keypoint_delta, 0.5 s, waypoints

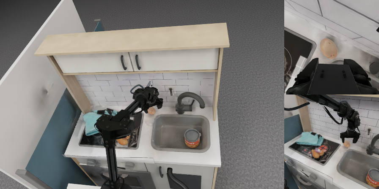R -96 791 618, -6 96 26, 95 -2 30, 48. Camera 855, -13 74 66, 98 18 0

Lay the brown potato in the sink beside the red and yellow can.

R495508503489495516499497512
